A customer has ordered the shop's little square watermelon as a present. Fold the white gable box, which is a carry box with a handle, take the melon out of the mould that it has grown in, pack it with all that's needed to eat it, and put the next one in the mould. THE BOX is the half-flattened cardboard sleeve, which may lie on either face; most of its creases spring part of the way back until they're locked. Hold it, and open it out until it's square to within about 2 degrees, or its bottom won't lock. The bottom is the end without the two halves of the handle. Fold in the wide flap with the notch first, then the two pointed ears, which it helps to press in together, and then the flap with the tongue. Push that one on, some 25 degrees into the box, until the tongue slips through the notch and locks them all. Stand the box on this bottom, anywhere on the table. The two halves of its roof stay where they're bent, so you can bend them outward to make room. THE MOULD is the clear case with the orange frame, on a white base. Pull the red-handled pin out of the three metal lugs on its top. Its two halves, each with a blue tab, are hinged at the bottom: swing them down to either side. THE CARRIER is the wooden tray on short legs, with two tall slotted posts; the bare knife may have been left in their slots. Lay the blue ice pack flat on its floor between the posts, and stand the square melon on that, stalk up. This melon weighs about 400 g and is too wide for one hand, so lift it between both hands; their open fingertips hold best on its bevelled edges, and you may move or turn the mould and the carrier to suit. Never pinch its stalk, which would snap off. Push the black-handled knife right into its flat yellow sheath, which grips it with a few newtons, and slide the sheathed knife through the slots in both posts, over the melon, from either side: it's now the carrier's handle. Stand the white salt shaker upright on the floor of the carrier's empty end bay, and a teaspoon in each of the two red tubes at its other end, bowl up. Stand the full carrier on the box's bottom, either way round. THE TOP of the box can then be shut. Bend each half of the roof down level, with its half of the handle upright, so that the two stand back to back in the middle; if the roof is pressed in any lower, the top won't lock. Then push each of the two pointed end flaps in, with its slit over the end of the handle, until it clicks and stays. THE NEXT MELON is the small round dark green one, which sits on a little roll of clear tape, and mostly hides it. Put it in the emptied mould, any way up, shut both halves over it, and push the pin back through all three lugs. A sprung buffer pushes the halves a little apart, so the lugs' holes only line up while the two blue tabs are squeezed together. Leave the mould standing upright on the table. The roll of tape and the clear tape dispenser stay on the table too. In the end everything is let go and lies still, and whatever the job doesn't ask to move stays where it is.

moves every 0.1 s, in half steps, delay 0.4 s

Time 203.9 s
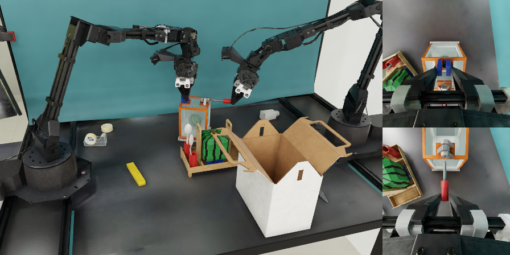C529 R533620510456590506518502598014 L495620513496600500515501599026

hold
hold
hold
hold
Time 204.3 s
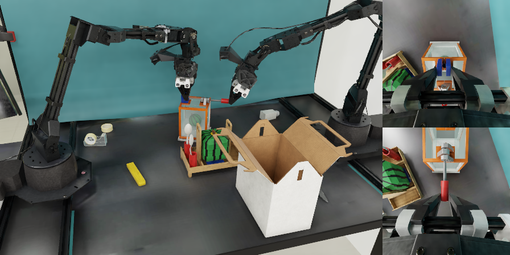C529 R531620511456590506518502598014 L495620513496600500515501599026

hold
R495500503
R491500504
R486500504
R484500506
R482498505
R481496503
R487498503
R486498504
R482496503
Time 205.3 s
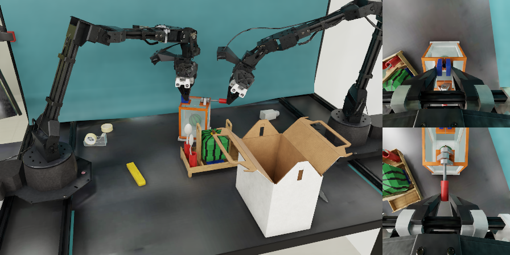C529 R529621511457590506518502598014 L495620513496600500515501599026

R487496503
R485496502
R482496503
R484496504
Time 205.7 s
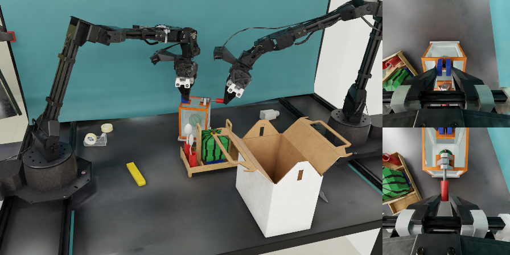C529 R527621511457590506518502598014 L495620513496600500515501599026

R485496502
R484496504
R487496503
R487494503
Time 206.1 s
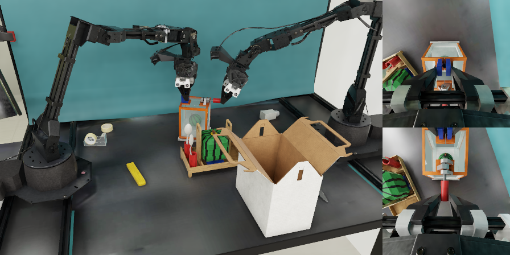C529 R524621512457590506518502598014 L495620513496600500515501599026

R482496503
R487496503
R491496502
R493494504
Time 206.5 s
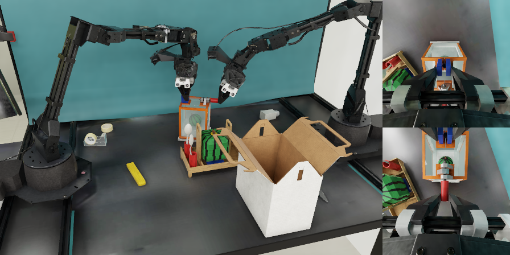C529 R523621512457590506518502598014 L495620513496600500515501599026

R500500500500500500490
hold
hold
hold
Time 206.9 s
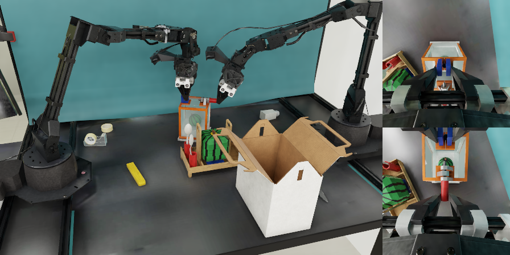C529 R522621512457590506518502598014 L495620513496600500515501599026

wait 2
R500500500500500500519 L500502500500500500520
R500500500500500500519 L500500500501500498520
R500500500500500500515 L500500500500500500516
L492500506
L489500509
L491500510
L493500509
R513478499 L494476507
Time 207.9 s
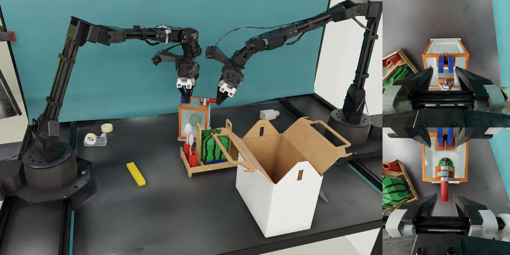C529 R521621512457590506518502598032 L497620511497600499516501599045

R526454497498502499500 L493452502
R538450506493512502521 L488440478504502499500
R542458514487522503521 L479440455508506500500
R541476518485524500512 L478452446508508500500
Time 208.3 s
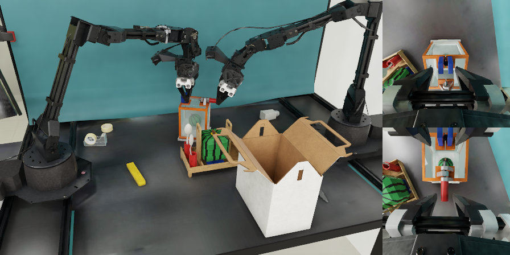C529 R522621512458591506518502598032 L496620512496600499516502599045

R540490520485526500500 L478468431510512501500
R539498517485526500500 L476480425511514499500
R539500517484528500500 L470482421513514499500
R528500512488518499500 L480490445508510500500
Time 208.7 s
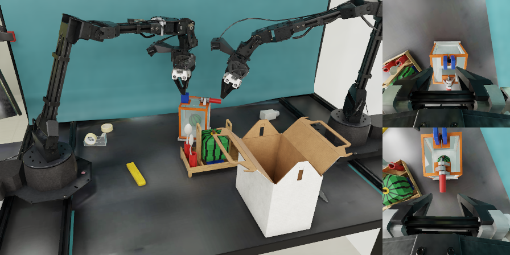C529 R527613514457590504526508596052 L492610507496600502518498598045

R528502510488518499500 L480494447508512500500
R534504512488522499500 L474500437508514500500
R537504517485526500500 L470496423513518499500
R528502512490518499500 L481502443508514500500
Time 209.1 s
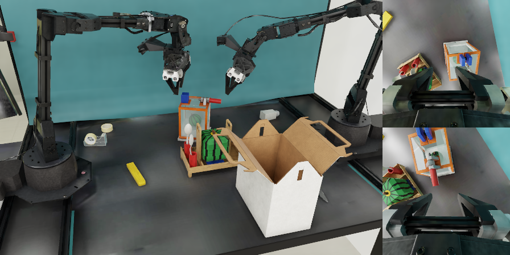C529 R532613518458590503540515591053 L487606496497599510525491596045

R530502513488520499500 L481506443509516498500
R532502513485524500500 L474510439509518498500
R537504517485526500500 L471510425511522497500
R537504517484528500500 L473518420511526499500
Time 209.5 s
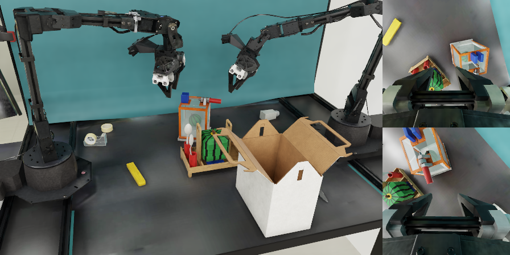C529 R536613520457590503550521584053 L483604486500599516533485593045

R537504515484528500500 L470528421509528498500
R537504515484528500500 L471532427508526500500
R535506514485528500500 L473546434507526506500
R536508512484528500500 L476560437505526512500
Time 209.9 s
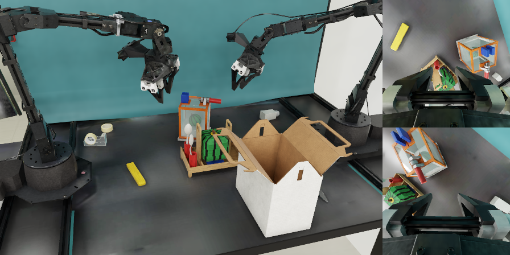C529 R541613523457590502561528574053 L477605475505597522543478588045

R536506512483526501500 L476568439504526514500
R527506508490518499500 L484550460503518511500
R528506510490520499500 L484556467502516515500
R531506509485522500500 L484570467500518521500
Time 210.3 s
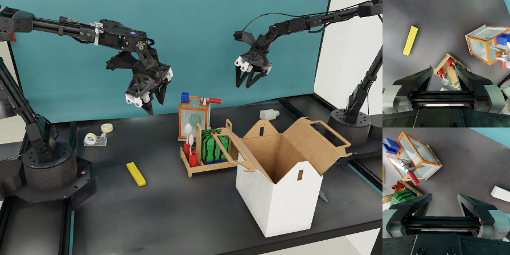C529 R546613526456590501572534560053 L472610464508596526556474579045

R535508514484526500500 L482580460501520525500
R537508517483528501500 L483584458501522527500
R535508514483530501500 L481584457503522528500
R534508512485528502500 L479578463503520526500
